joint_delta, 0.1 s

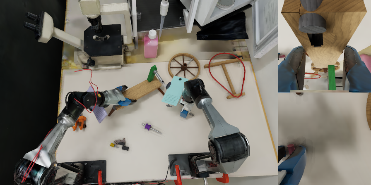R joints 9 93 -59 0 62 87, 260 -260 16, -2 0 -100, 86 -51 -2, 29. L joints -22 88 -63 -22 46 8, 335 17 105, 26 -47 -84, 88 47 1, 68. Camera 46 -24 984, 32 -1 -95, -7 -100 -1

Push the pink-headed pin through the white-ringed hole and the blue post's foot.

R505500508492491506501 L500500500500500500463
